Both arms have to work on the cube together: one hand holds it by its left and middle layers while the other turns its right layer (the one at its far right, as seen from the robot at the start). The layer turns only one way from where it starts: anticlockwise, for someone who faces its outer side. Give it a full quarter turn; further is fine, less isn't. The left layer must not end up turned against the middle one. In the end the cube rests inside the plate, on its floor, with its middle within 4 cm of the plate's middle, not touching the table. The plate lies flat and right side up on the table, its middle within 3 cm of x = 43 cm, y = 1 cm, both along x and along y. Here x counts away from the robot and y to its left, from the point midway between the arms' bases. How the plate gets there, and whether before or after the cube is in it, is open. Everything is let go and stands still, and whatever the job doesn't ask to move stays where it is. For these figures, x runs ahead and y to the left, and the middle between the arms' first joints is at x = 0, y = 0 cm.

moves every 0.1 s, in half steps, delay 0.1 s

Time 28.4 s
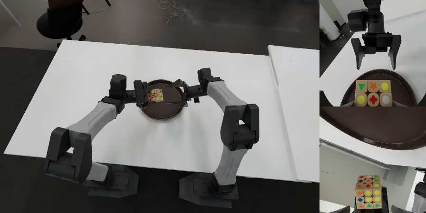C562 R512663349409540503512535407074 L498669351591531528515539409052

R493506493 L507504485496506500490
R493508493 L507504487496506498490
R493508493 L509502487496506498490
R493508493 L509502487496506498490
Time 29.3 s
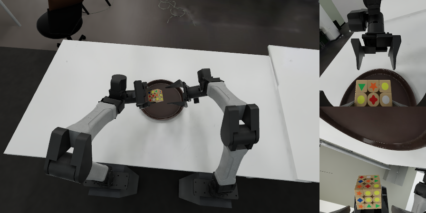C562 R512664349409540503512535407074 L498669351591531528515538409052

R493502495 L507502489496504498490
R493502495 L507502489496504498490
R493502495 L507502489496504498490
R493502495 L507502489496504498490
R493504495 L507502489496504498490
R493502495 L507502489496504498490
R495502494 L505502489
R498502496 L503504492
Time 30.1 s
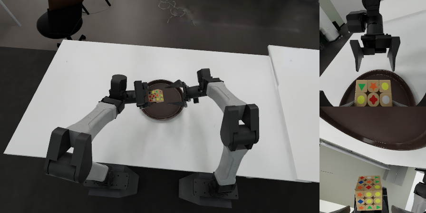C562 R511664349408540503513535407074 L498669350591531527514538409052

R498502496 L501504494
R498504496 L500504496
R498504496 L500504496
R490494497504500498500 L500504496
R481486496508500495500 L500504496
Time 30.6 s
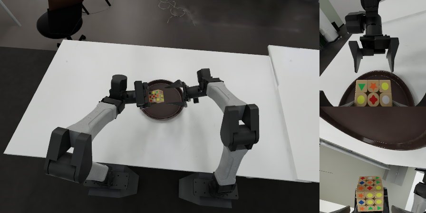C562 R511664349408540503513535407074 L498669350592530526513538408052

R480488496508500495500 L500504496
R480498498506500495500 L500504496
R482512502 L500504496
R482524504 L500504496
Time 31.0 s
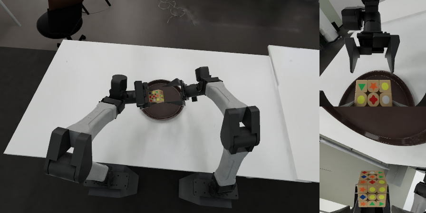C562 R508660348408540503514539409074 L499669350592530526513538408052

R486524503 L500504496
R486522503
R484522506
R484524506
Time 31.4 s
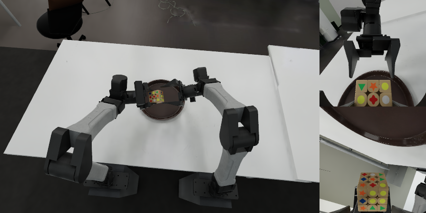C562 R506661348409540503514538409074 L499669350592531526513537408052

R486522503
R486524503
R486524505
R488524505
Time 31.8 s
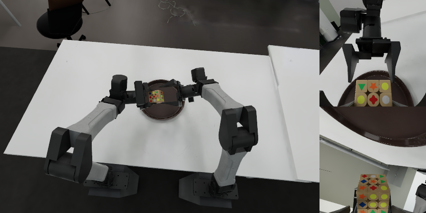C562 R504662348409540503514538409074 L499669350592531526513537408052

R492522505
R496522504
R498524504
R498524502
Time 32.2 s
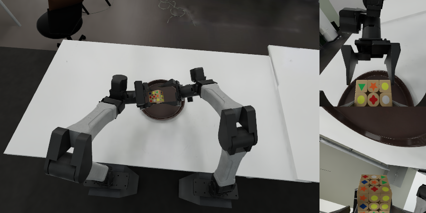C562 R503662348408540504513539409074 L499669350592531526513537408052

R498524502
R498524502
R498522502
R498522502
R498520502
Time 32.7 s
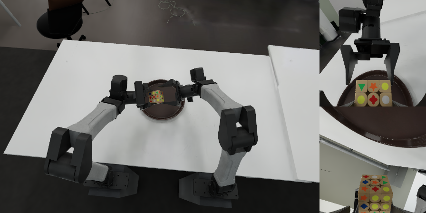C562 R503662348409541504513539409074 L499669349592531525513537408052

R498520502
R498520500
R498518500
R498518500
R498518502
R498518502
R498518502
R498518502
R498518502
R498516502
R498516500
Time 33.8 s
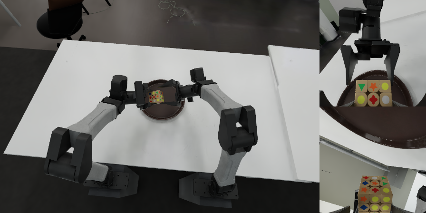C562 R503663348409541504513539409074 L499669349592531525513537408052

R498514500
R500514500
R500512500
R500512500
R500512500498500500460
R500512502498500500460
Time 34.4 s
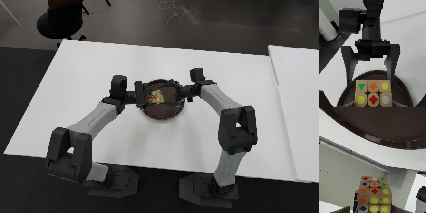C562 R503663348409542504514539409067 L498669349592531526513537408052

R500510502498500500460
R501506506500500500460
R501506506500500500460
R501506506500500500460
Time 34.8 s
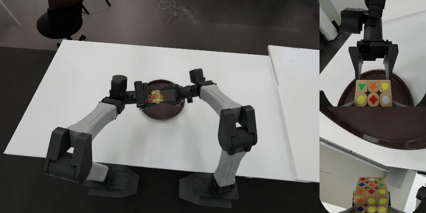C562 R503664348409542504514538409052 L498670350591531526514537408052

R501506506
R501506506
R501504506
R501502506 L502496500
R503502506 L504494500
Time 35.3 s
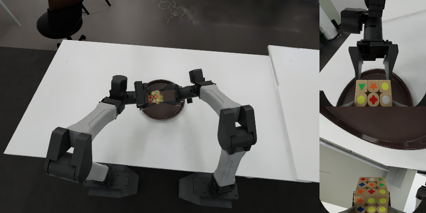C562 R502664348409541503514537408052 L498670349591532526514536408052

R503500506 L504494500
R503500506536486496490 L504494500
R503500506572470495490 L504494500
R503500506608454493490 L504494500
R503500506634444493490 L504492500
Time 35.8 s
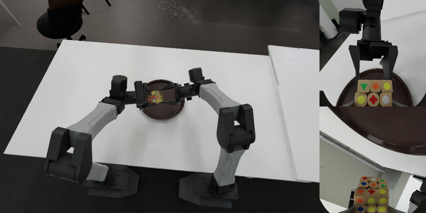C562 R502665348409541502522552418052 L498670350591532527515536408052

R504500504648438491490 L506494495
R504500504656436491490 L505496493
R504502504658434490490 L507498491500506500490
R503502506660434490490 L507500491498506500490
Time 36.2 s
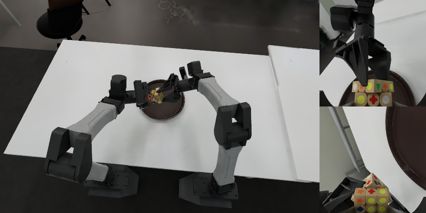C562 R502665348409540502539589477052 L498669351591531528516537409052

R503500506662434488490 L507502491498506500490
R501496508666434488490 L507502491498506500490
R501488510670434489490 L507498493502506500490
R501486510672432489490 L508496495502506500490
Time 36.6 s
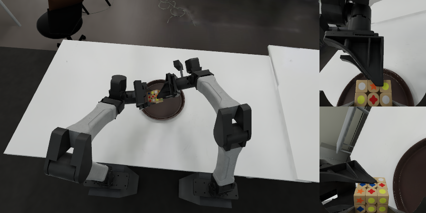C562 R503667347408539501534578552052 L497670350591532528516536408052

R499484510674432489490 L508496495
R497484510674432491490 L506498497
R495482513662434492490 L504498502
R493478515650438493490 L505496506
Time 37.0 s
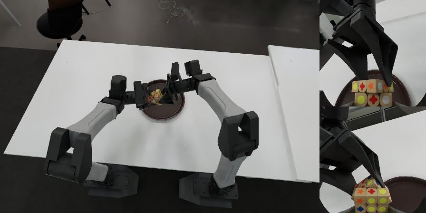C562 R504668347409541503510517598052 L498670349592531525513534407052

R491478513608456495490 L503496510
R491476511572474497490 L503496508
R493476509542486498490 L503494508506500501490
R493476507530492499490 L503494508506500501490
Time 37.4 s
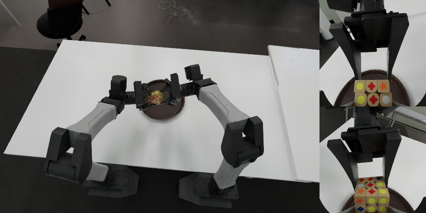C562 R504668348409542502490473596052 L498670348592531525513534407052

R492476505524494500523 L503494508
R492476505520496498523 L505494508
R494476503518498498522 L505494506
R496476498512498501500 L501496510
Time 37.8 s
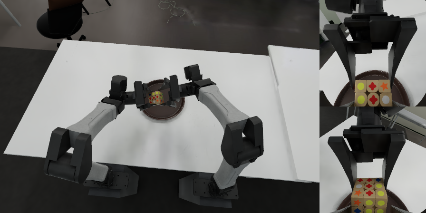C562 R503668349409542503488467593073 L499670348592531523512534407052

R500476500510500501500 L494496517506494503490
R502476498510500501500 L492498517506494503490
R502478496508498501500 L492498519506494503490
R502476496508498501500 L492498517506494503490
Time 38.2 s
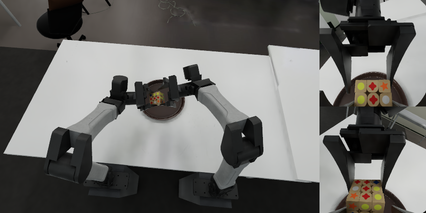C562 R503668349410543504487465593075 L500670347593530522511534407052

R500476496508498501500 L492498517506494503490
R512470495508498501500 L492498517504494504490
R524464496508498503500 L492498517504494504490
R540458494506498503500 L492498517504494504490
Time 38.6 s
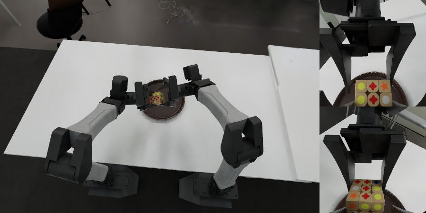C562 R503668349410543503487465593075 L500670347593530522511534407052

R547450491504500504500 L492498519506494503490
R547444491506498503500 L492498519506494503490
R537444486507496505500 L492498519504494504490
R523444484507496505500 L492498517504492504490
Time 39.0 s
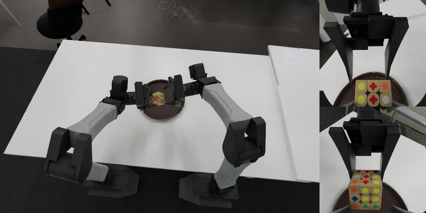C562 R510667350410544505487465593075 L500670347593530522511534407052

R518448482507496505500 L492498517504492504490
R516448482507496505500 L492498517504492504490
R519444486507496507500 L492498517504492504490
R521442488509496507500 L492498519504492504490
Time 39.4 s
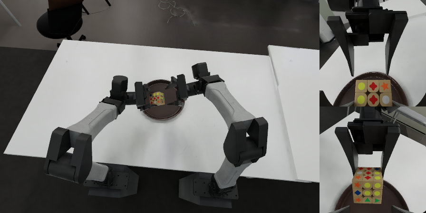C562 R512667349411545503486466593075 L500670347593530522511534407052

R521444488507498507500 L492498517504494504490
R517450486507498507500 L493496515504494502490
R509454485507498507500 L493496515504496502490
R505454487507496507500 L493496515504496502490
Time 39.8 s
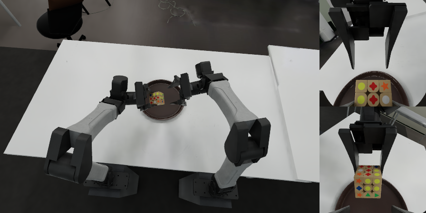C562 R515665349410544504487466593075 L499670348592531523511535407052

R503452488507498507500 L495496515504496502490
R503452490507498507500 L495496513504496502490
R503454490509498505500 L495496513504496502490
R503456492509498505500 L493496515504496502490
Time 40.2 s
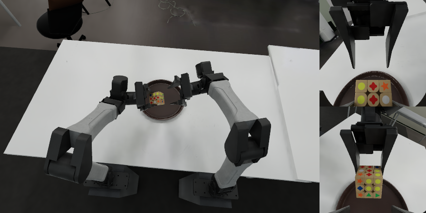C562 R515665349410544503486466593075 L499670348592531523511535407052

R503454492509498507500 L493496515504496502490
R501454492509498507500 L493496515504496502490
R501454492509498507500 L495496513504496502490
R503454492509500507500 L495496513504496502490
R503454492509500505500 L495496513
R501454492509500505500 L495496513
R503456494509498505500 L497496512
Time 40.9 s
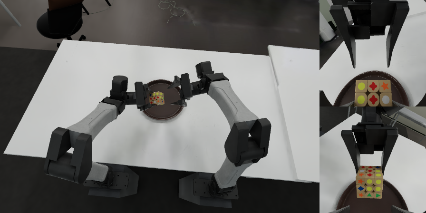C562 R515665348410544503486465593075 L499670348592531523512535407052

R503458494509498505500 L497496512
R503456494507500505500 L497494512
R501458494507500505500 L495494513
R503460494507500505500 L495494513
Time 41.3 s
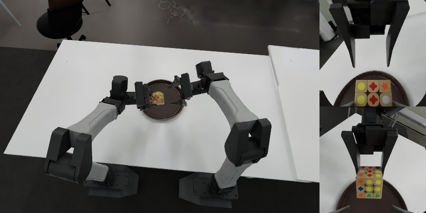C562 R515664348410544503486465593075 L499670348592531523512535407052

R503460494507500505500 L495496513
R503460494507500505500 L497496510
R503460494507500505500 L497494510
R503458494507500505500 L497494510
R501458494507500505500 L497496512
R501462494507500505500 L497494512
R501466494505500506500 L495494513
R501468494505500506500 L495496513
R501468494505500506500 L495494513
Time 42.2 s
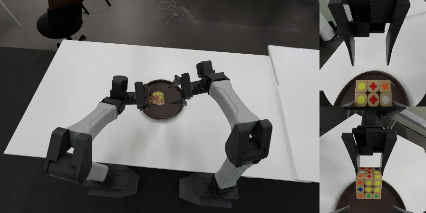C562 R515663348410544503486464592075 L499670348592531523512535407052

R501468494505500506500 L497496510
R507468493500508504460 L502500522499498508490
R513468493496518500460 L507502533491500515490
R522474494490532497460 L515520553484502524490
R530488495483542494462 L522548558475504531490
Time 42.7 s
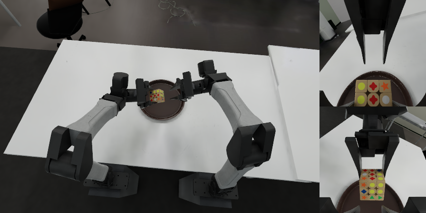C562 R516659348410543507490465593028 L500667352591533523511536407052

R538502500479548490483 L521584548465504536490
R541508504477550488500 L513602535460502538490
R543512508477552488500 L509610525458502540490
R543516506477554488500 L506606522460504540490
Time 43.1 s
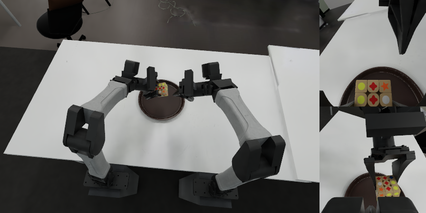C562 R520658346414548520508473596000 L505673362586548516504526404052

R545520504475556488500 L502604516462504540490
R544520502475556488500 L499608508462504540490
R540522502477554488500 L491598493466504538490
R538524500477554488500 L488588485467504533490
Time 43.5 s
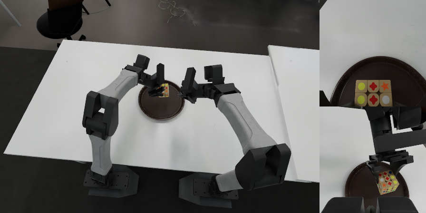C562 R526660346424556534530484594000 L508685369578563506498512401052

R538528500477554488500 L484578477474502525490
R534530497475554488500 L486572481484502518490
R532534495475554488500 L486566483489500511490
R529534493477554488500 L491566487491500509490
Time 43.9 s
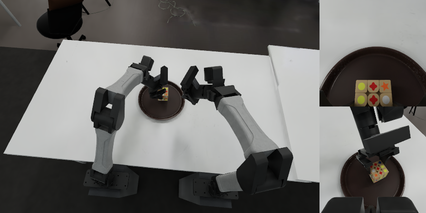C562 R531663346438564545552492585000 L507693368571570500496504400052

R529536493477554488500 L493560487491500507490
R529536493477554488500 L493552489491500507490
R527538493475554488500 L495544490493500507490
R527544489473554489500 L495540490492500505490
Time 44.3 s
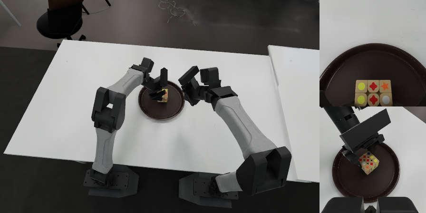C562 R534667346453572551571497570000 L507695368571571499496502400052

R525550487471552489500 L495540490492500505522
R523554490469552487500 L495540488492500505522
R519550490471548489500 L495540488492500505522
R515538492477542488500 L495540486491500507500
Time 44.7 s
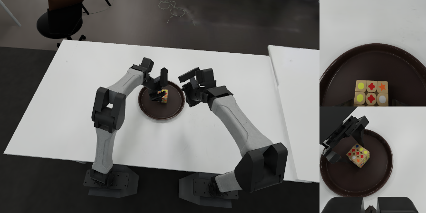C562 R537672345469580552586500552000 L507695368571571500496503400073

R511524493485530491500 L488524485491502507500
R508514495489518495500 L482508484491500507500
R506510497494510497500 L470480485491500507500
R504510498494506497500 L459454488490500505500
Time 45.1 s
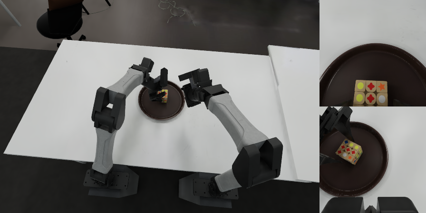C562 R538674345478583550592501540000 L507695368570571499495503400074

R502510498494504497500 L461448490492500505500
R502510498494502497500 L455444490494500505500
R502512498494502497500 L458450484492500503500
R502512498496502496500 L464454479492500503500
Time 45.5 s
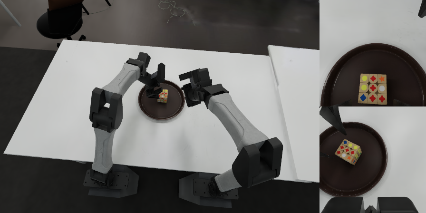C562 R538674345478584550592501538000 L502687369570572499496502400074

R502512498496502496500 L468460481492500503500
R502512498496502496500 L472466481492502503500
R502512496494500497500 L476472484494502501500
R502512496494500497500 L478478484494500501500
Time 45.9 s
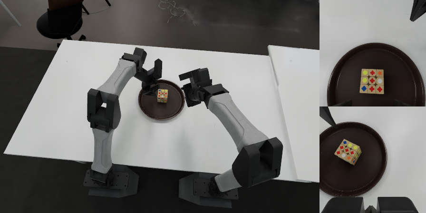C562 R538674345479584550592501538000 L499681369569572498495502400074

R500512496496500496500 L480484484492500501500
R500508498 L483480486494500501500
R500506498 L483476490
R500506498 L483480490
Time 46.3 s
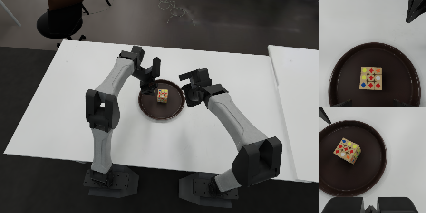C562 R539675344479584550593500538000 L497679368569572497495501400074

R498506498 L485488487
R498506498 L489492489
R498508498 L491494489
R498506498 L493494491
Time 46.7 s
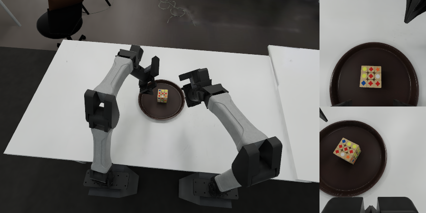C562 R539675344479584550593500538000 L496678368569572497495501400074

R498506498 L493494491
R498506498 L493494493
R498506498 L493494493
R498508498 L493492493
R498506498 L493494493
R500506498 L493492493
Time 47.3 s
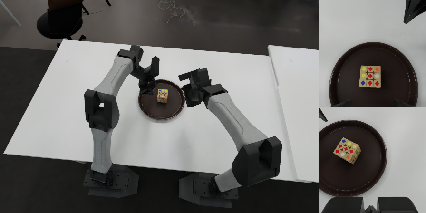C562 R539675344480584550592500538000 L496678368569572497495500400074

L493494493
L493494493
L493494493
L493494493
L493494493
L495494492
L495494494
L495494494
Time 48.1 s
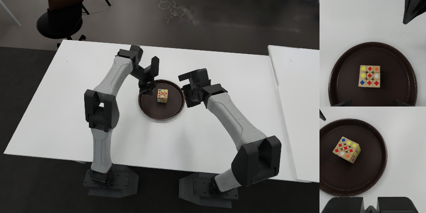C562 R539676344480585549593500538000 L495677367569572496495500400074

L498494496
L498494496
L498496498
L498496498
L498496498
L498496498
L498496498
R485502508 L498496498
R469506515 L498496498
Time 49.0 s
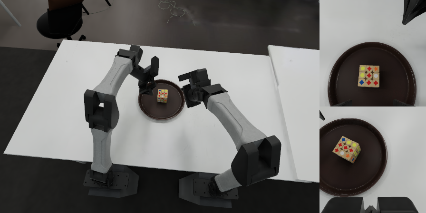C562 R539676344480585549592500538000 L495677367569572496495499400074

R448520527 L498496498
R439534534 L498496498
R451530531
R463542532504506504500
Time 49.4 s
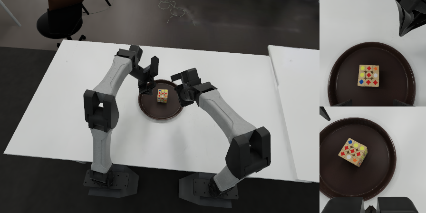C562 R531680346480587546592500540000 L495677367569572496495499400074

R469550535506506503500
R475544535509506505500
R482562524506504503500
R491576513506504503500
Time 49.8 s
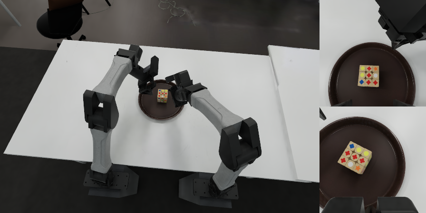C562 R526688350480586546592500539000 L495676367569572496495500400074

R497570508504502502500
R501564506
R501552508506502503500
R499532508508502503500
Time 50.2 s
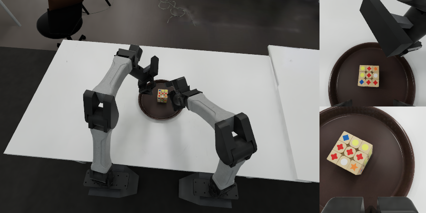C562 R526698350481587546592500538000 L495676367569572496495500400074

R499520508506502503500
R503524506506502503500
R508534499
R526540479502506502500
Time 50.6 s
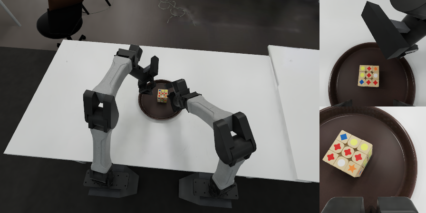C562 R526701350480585548592500538000 L495676367569572496495500400074

R543534468500508500500
R556524456500510500500
R572524439494514499500
R576522434489514495500
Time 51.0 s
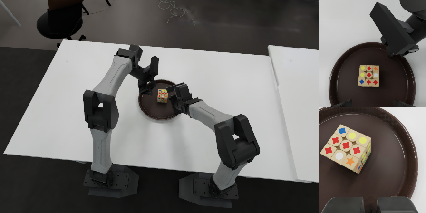C562 R528703348478582553593501537000 L495676367569572496495500400074

R566518439487510493500
R546490453487508493500
R531462465487506493500
R527450469487504493540
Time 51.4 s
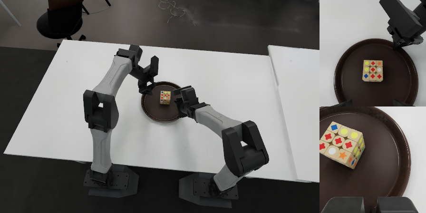C562 R533702344481583553594501533000 L495676367569572496495500400074

R524438480493504495540
R526422483498502498492
R534408481500502498471
R542400478500502500540
